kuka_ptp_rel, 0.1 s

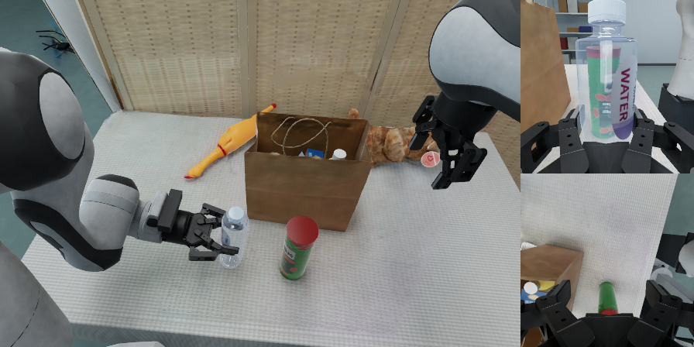R joints 7 -30 -3 -133 -1 101 39, 384 -228 390, -3 0 -100, -98 -18 3, 85. L joints 20 14 -3 -151 -69 95 121, 335 111 146, -3 -99 -16, -100 3 0, 51. Camera 7 40 789, 63 3 -78, 9 -100 3

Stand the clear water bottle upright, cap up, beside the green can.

R: GRIP(85.0)
L: PTP_REL {A1 0.02, A2 0.45, A3 -0.08, A4 0.11, A5 -0.19, A6 -0.29, A7 0.34}
L: GRIP(11.3)
